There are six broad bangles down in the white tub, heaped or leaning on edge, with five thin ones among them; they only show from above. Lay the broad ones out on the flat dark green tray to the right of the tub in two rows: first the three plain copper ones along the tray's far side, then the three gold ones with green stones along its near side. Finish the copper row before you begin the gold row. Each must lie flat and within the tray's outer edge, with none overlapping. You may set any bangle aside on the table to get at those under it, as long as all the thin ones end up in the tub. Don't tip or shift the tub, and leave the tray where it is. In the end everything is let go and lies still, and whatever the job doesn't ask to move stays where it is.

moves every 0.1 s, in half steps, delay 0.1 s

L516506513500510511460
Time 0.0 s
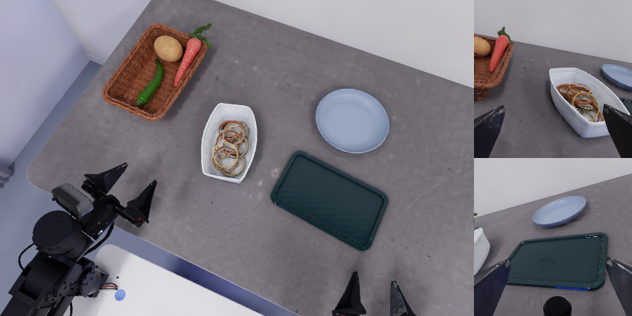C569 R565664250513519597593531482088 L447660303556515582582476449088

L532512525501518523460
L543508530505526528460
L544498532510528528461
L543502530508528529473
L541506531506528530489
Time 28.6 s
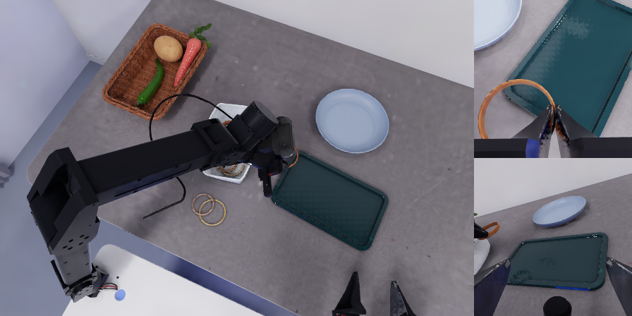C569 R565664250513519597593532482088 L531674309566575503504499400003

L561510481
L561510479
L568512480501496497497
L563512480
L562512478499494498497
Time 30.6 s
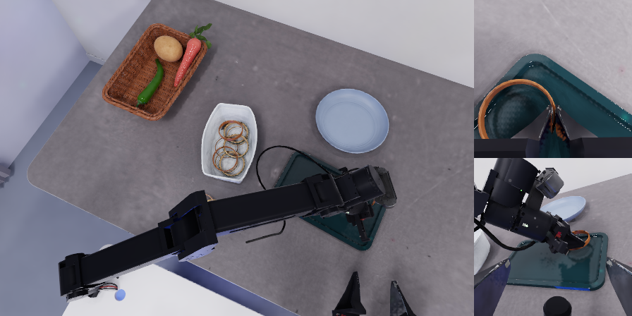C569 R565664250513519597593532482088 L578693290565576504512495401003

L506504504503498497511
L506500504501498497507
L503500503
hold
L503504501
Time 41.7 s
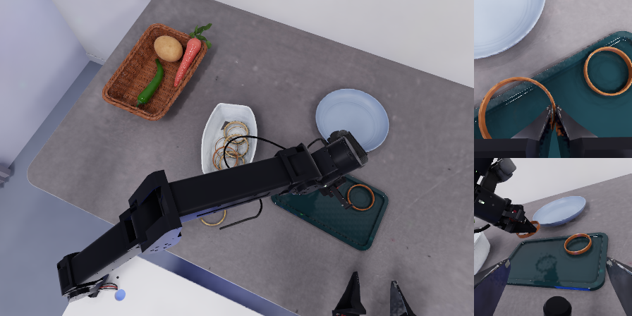C569 R565664250513519597593532482088 L558683305548584525551497414003

L549546473
L532554482
L511558489
L502542499
L502530506
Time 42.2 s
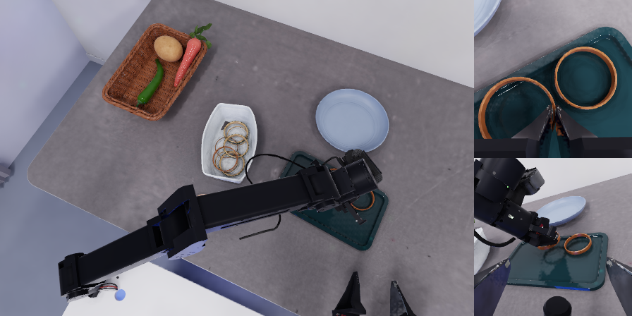C569 R565664250513519597593532482088 L565693301547585525551497414003

L502518504502498499514
L502512504500498500509
L499508503500498500505
L499508503
L498508501
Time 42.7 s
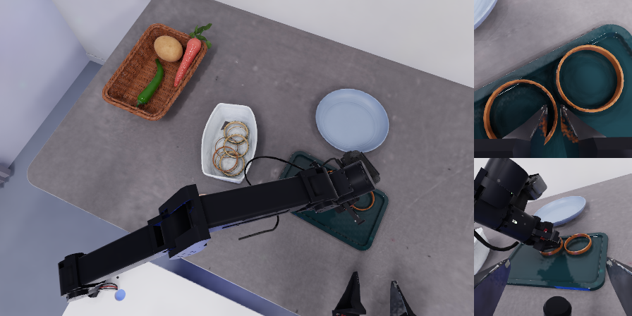C569 R565664250513519597593532482088 L565694301547585525552496414012

L501506502
L498486501
L496466500
L474448506501508502500
L458436513503514501500
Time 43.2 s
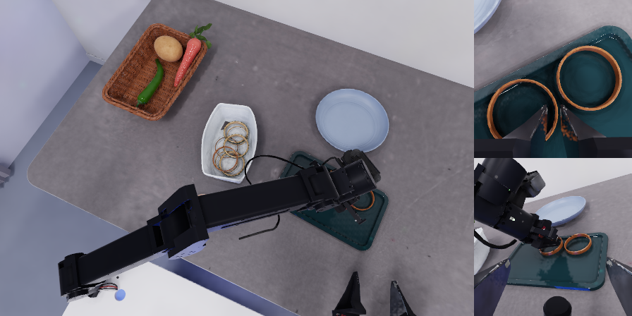C569 R565664250513519597593532482088 L563690301547585525551497414012

L446434522502520499500
L443440524502524499500
L441440520500526500500
L442440518502526499500
L442440516503526501500
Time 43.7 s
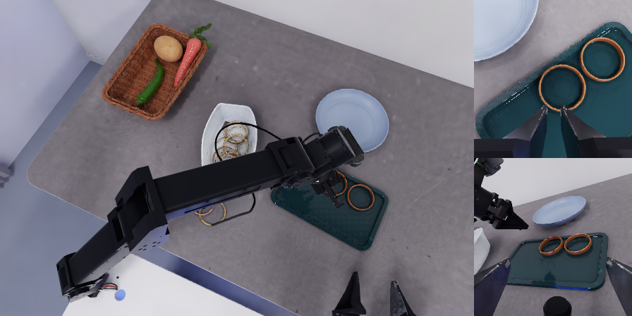C569 R565664250513519597593532482088 L549674308551584519538498408012

L441442514501526502500
L463466505499518503500
L486490497498510501500
L497506488498506501500
L501504487498506501500
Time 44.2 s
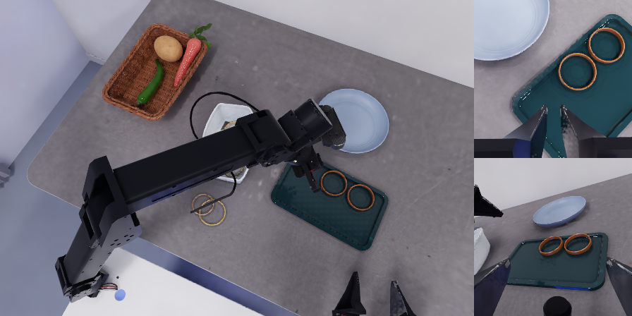C569 R565664250513519597593532482088 L541667311551585515530499405012

L503496492
L504494494
L501500493
L500500496
hold
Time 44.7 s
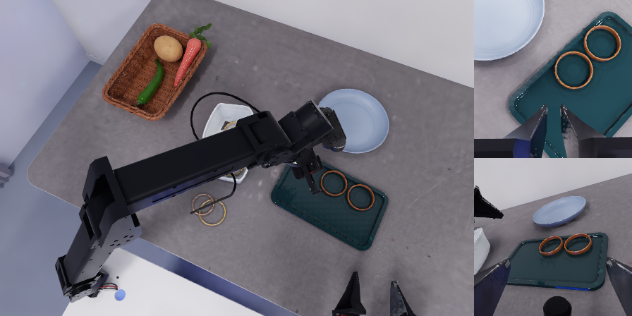C569 R565664250513519597593532482088 L541666310552584514528499404012

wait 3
L497502503
L487504510501506502500
L474510520502512506500
L457514533504516509500
L445520538503522512500
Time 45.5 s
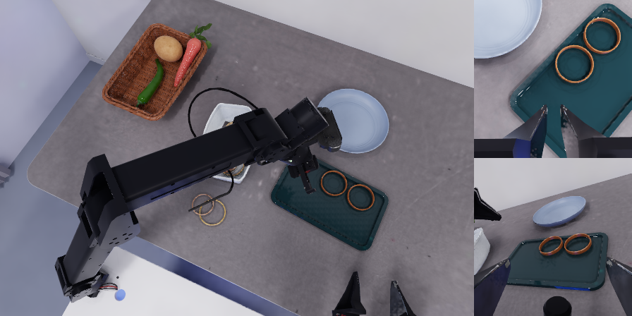C569 R565664250513519597593532482088 L537668313550586512522501402012

L434522539503528512500
L425522538502532510500
L420522538501536508500
L417520535500538506500
L413518530500538504500
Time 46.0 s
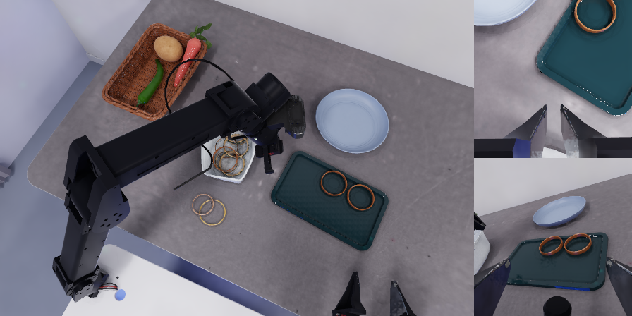C569 R565664250513519597593532482088 L519673324544590502498503400012

L415516525499538503500
L417512520497538499500
L421510514496538495500
L427508507497534493500
L436506503497530493500
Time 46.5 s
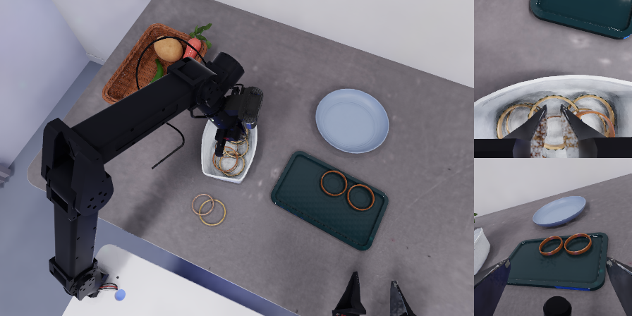C569 R565664250513519597593532482088 L499676331544589490472503404012

L445502499496526491500
L455500495496522491500
L468498492497518493500
L482498492498512494500
L492498492497506497500
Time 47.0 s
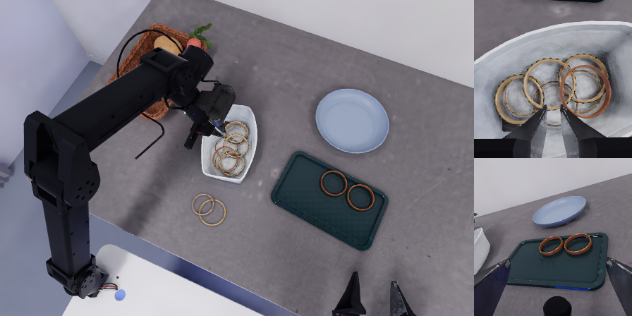C569 R565664250513519597593532482088 L489677333546587484459506409012

L498500490
L501500491
L501500491
L499500492
L499500492
L500500494
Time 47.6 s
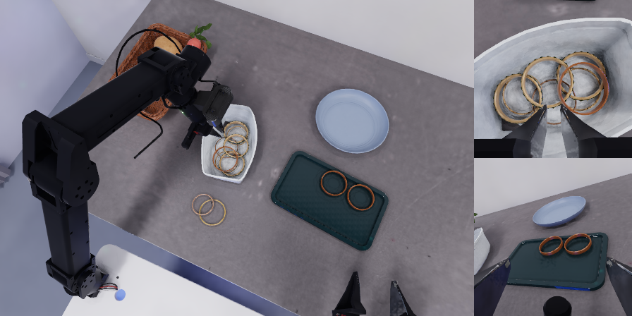C569 R565664250513519597593532482088 L489677332547587483457505410012

L500500496
hold
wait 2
L512516493
L522530486502498499500
L525528487
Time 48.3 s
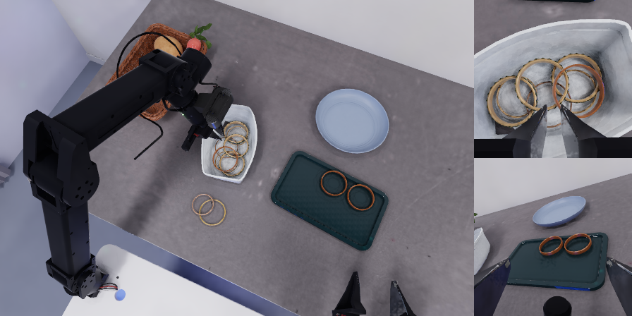C569 R565664250513519597593532482088 L490680329546587481457503410012

L521522498506498500500
L514522503506498500500
L508524503
L506520504
L504514505
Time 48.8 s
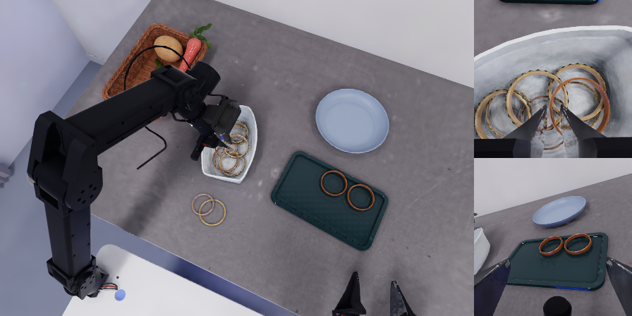C569 R565664250513519597593532482088 L494684328548586483457506410012

L502516506
L500518506
L502520504
L502520504
L502516504
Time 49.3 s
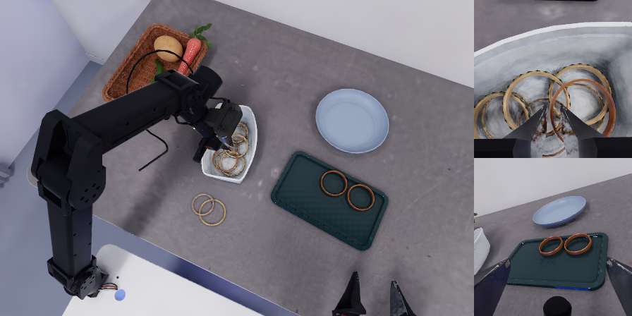C569 R565664250513519597593532482088 L495687328548586483457506410012

L500510504
L500506504
L498504505
L498504505
L499504503
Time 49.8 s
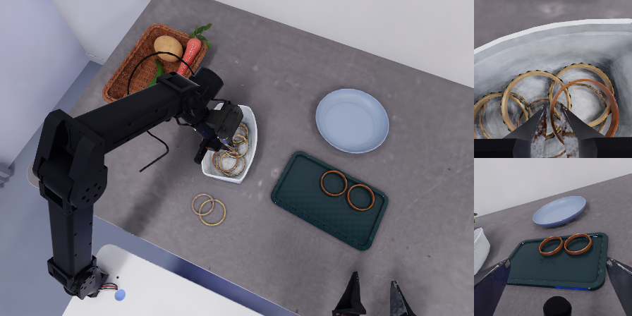C569 R565664250513519597593532482088 L495688328547587483458506410012

hold
hold
hold
hold
L500500500500500500488
L500500500500500500488
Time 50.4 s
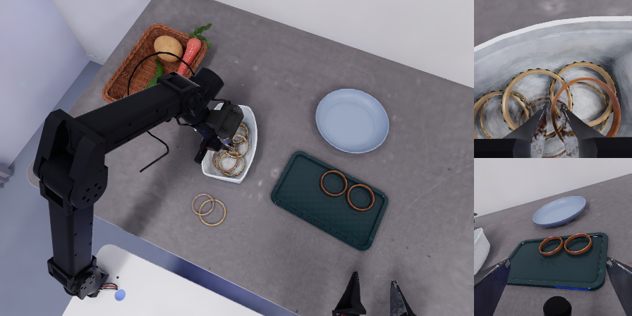C569 R565664250513519597593532482088 L495689328547587484458506410005

hold
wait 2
L500484500
L501468502500498500496
L502448506494484502496
L502436506489470505496
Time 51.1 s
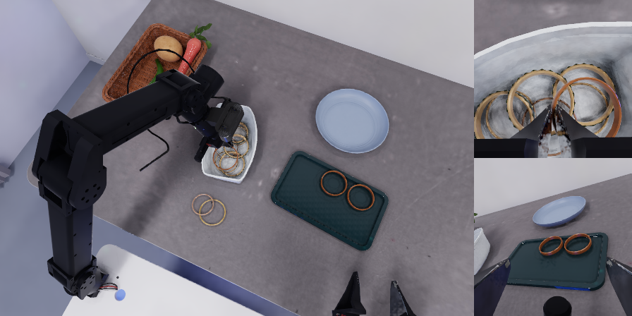C569 R565664250513519597593532482088 L495684329547587485461506408004

L500434506487462505496
L500436506484460504496
L500462504489474505496
L498484501494488502496
L497498499
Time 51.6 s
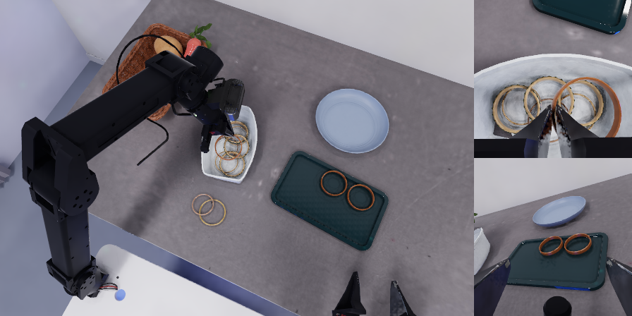C569 R565664250513519597593532482088 L495673330548587488482496402004

hold
hold
hold
L529490497498494501496
L558484493496488500496
L553488491496490500496
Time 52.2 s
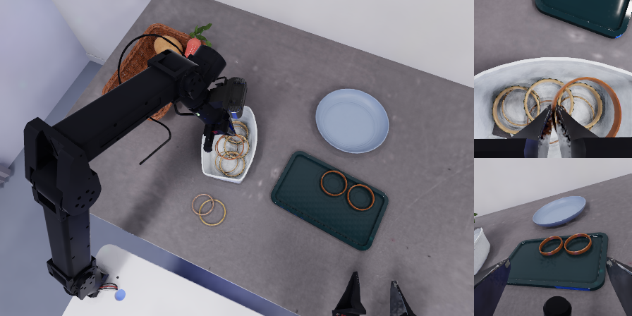C569 R565664250513519597593532482088 L501671330548587489486495401004

L552500494494486502496
L559506497494482502496
L557508496494486502496
L562514493496486500496
L564522497494482500496
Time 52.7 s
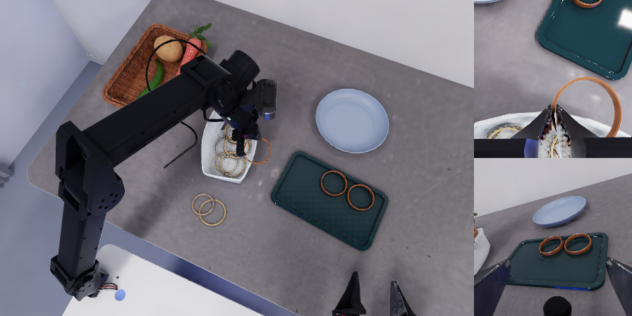C569 R565664250513519597593532482088 L514672327548587490495491401004

L555522501496484500496
L558524498496484500496
L565526499496482500496
L556526500496484502496
L555530497496486502496
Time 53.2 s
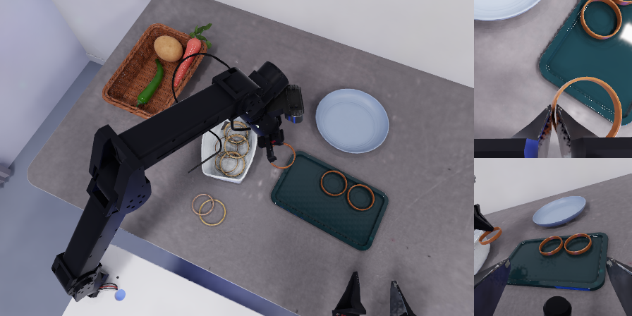C569 R565664250513519597593532482088 L528679326548587491508486401004

L558532499496484500496
L548528501496486500496
L543534499496486500496
L544540501496484502496
L532548504498488501496
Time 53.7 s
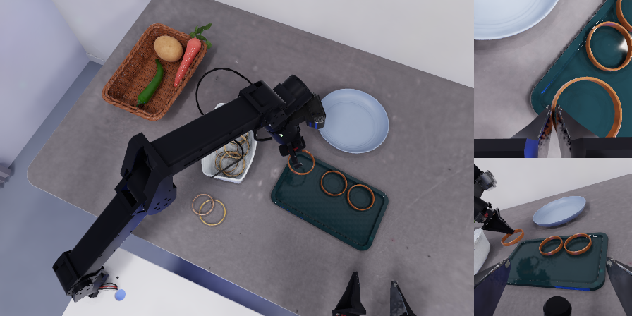C569 R565664250513519597593532482088 L540687325548587493518482403004

L516548502500492500496
L507532506
L506522510
L506510508503500497514
L503506507502500499510
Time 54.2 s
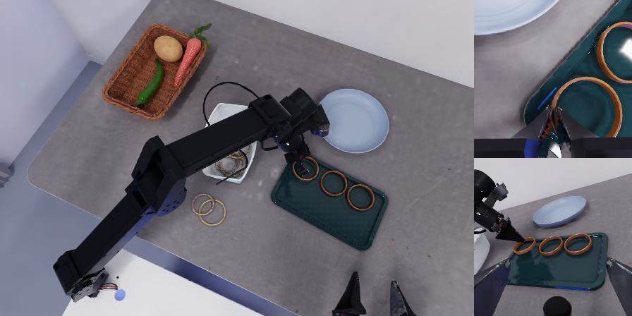C569 R565664250513519597593532482088 L542694324548588493521481404007

L502504506502500499506
L500502506
L500502506
L500502504
L498484505
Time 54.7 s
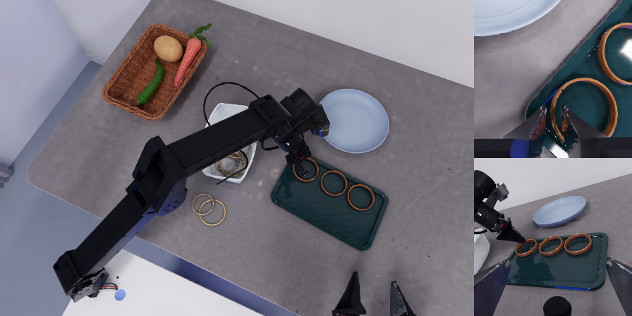C569 R565664250513519597593532482088 L542694324548587493521481404014

L497466503
L480448508504502498500
L463438511506504498500
L449436517507506497500
L442440518508506499500
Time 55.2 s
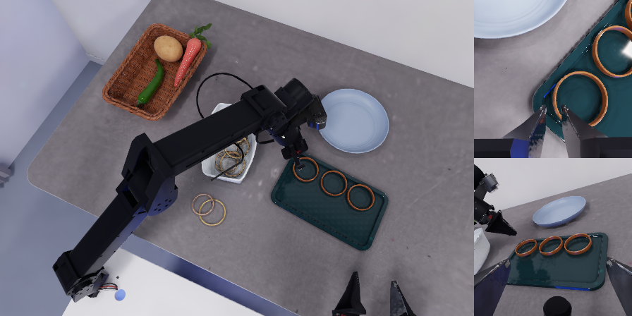C569 R565664250513519597593532482088 L536684326549587496520484403014

L441442514507508497500
L442442511507510497500
L466462506504508498500
L488484498
L499500492
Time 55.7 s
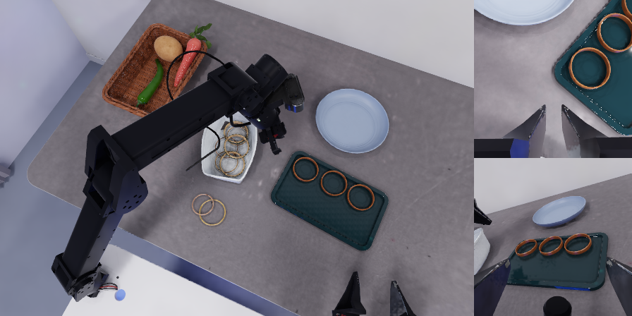C569 R565664250513519597593532482088 L525673330549587498518488402014

L503500492
L502500495
L502500495
hold
hold
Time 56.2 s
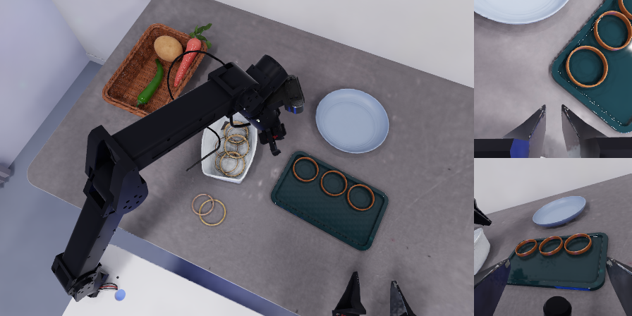C569 R565664250513519597593532482088 L525674329549587497516488402014

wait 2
L493500503
L473500513504500498500
L446500527507500497500
L423496543513498495500
L406498546516498496500
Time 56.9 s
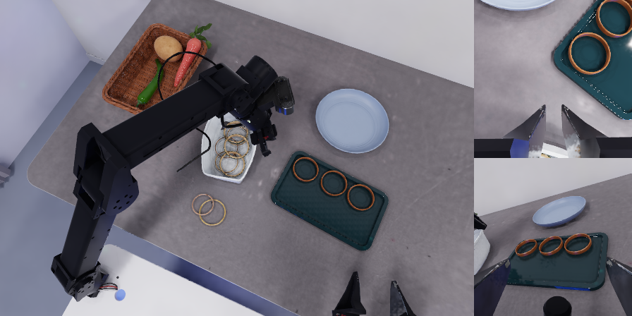C569 R565664250513519597593532482088 L516675332549587499516490402014

L401500537516500496500
L402504526516502496500
L412504517514502496500
L433504511512502497500
L459500506509502496500
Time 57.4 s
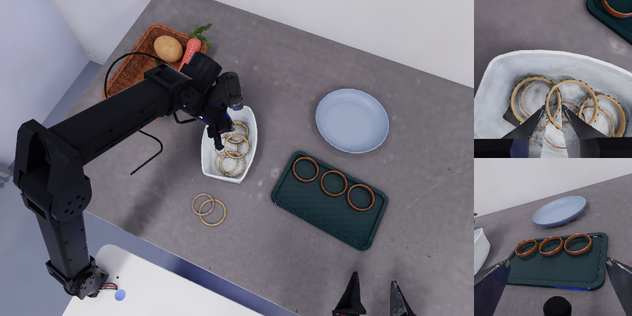C569 R565664250513519597593532482088 L493677337550586507517498402014

L486496504506502498500
L499494503
L501494502
L501494502
L502494504
L501494502
L501496502
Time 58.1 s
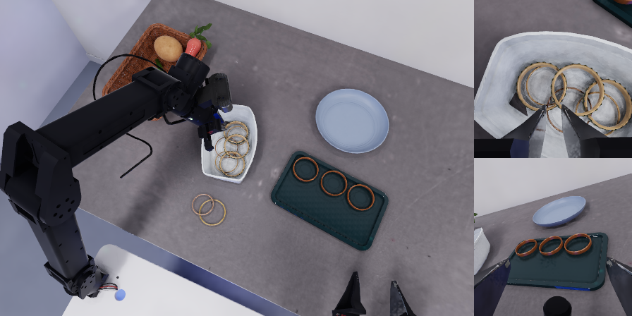C569 R565664250513519597593532482088 L491677338550586508516500401014

hold
hold
hold
L514522503
L528538504500500504500
L527540502
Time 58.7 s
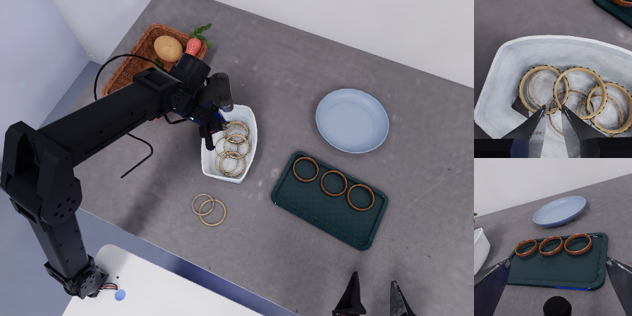C569 R565664250513519597593532482088 L493680338551586508515500401014

L517534504500498506500
L512530508
L508530510502496506500
L507526506
L503516503
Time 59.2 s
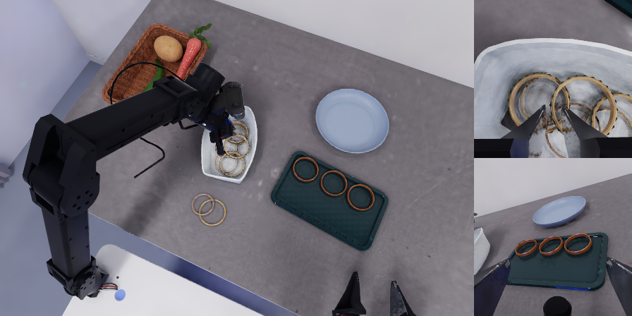C569 R565664250513519597593532482088 L497687338548587508515501401014

L502514504
L500518504
L499522503
L499522503
L501520502
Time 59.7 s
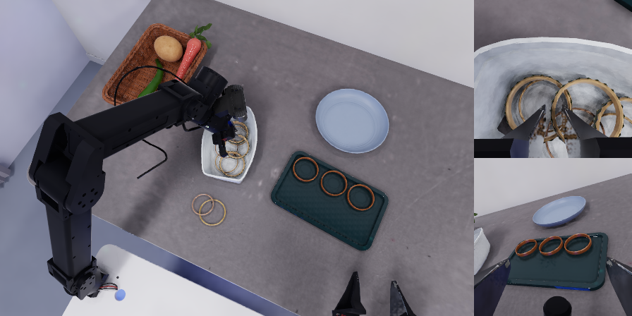C569 R565664250513519597593532482088 L498689339549587509515501401014

L499514503
L498508501
L496506502
L496506502
L496506502
L496506502
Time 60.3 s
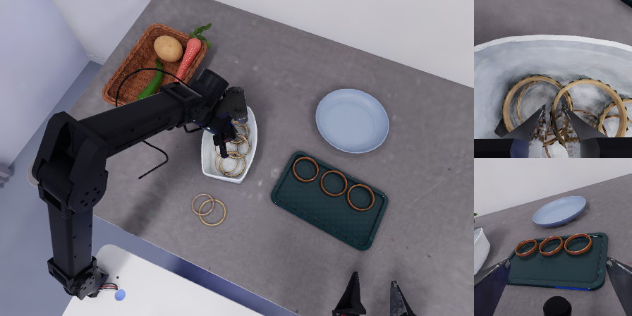C569 R565664250513519597593532482088 L498691339548587509515502401014

L498504501
hold
hold
hold
hold
L500500500500500500486
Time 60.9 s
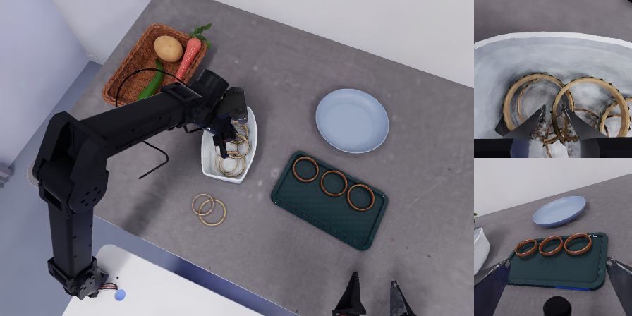C569 R565664250513519597593532482088 L498691339547588509516502401014

L500500500500500500486
L500500500500500500495
L500500500500500500495
L500500500500500500495
L500488500
L500474500
L498452501499498498495
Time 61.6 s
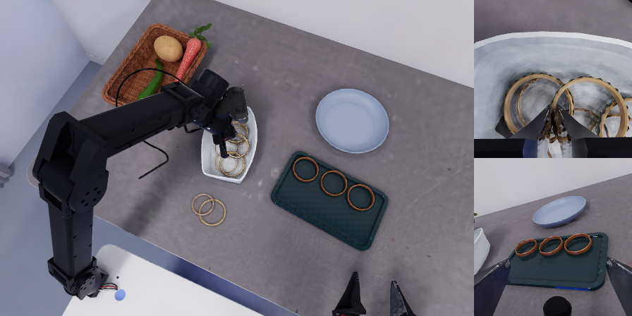C569 R565664250513519597593532482088 L498690339547588509516501401005

L498434501498496496495
L496430500498494496495
L494432496497494497495
L496458495
L497484497
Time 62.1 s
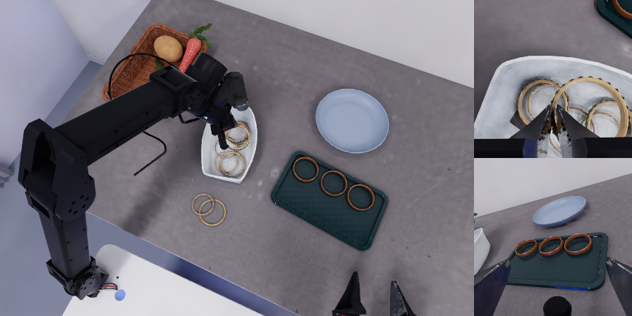C569 R565664250513519597593532482088 L498676339548587511520501402005

L498498496
hold
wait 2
L525492481
L548486465
L552482463
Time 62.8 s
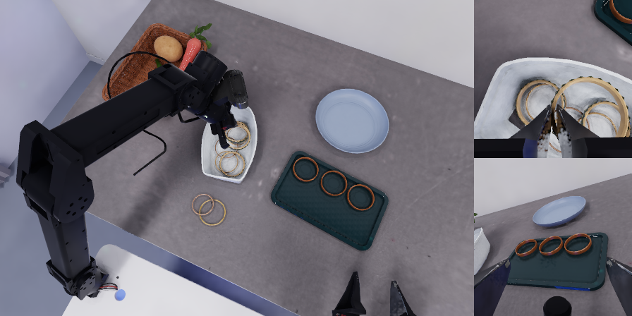C569 R565664250513519597593532482088 L501675336548587509520499402005

L553484465501500497495
L551486468
L551488468
L560494462
L559502465504498498495
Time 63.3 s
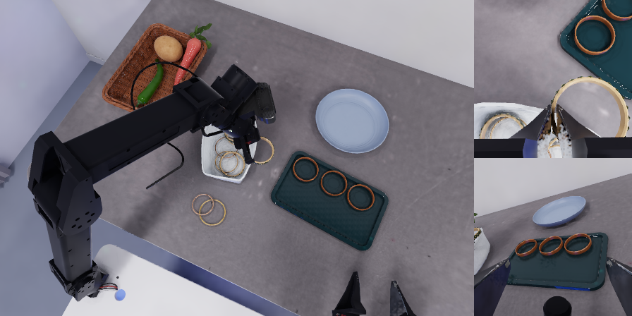C569 R565664250513519597593532482088 L514672326550586508519498402005

L555504466
L558504467
L560508466
L556510468501498497495
L556512468
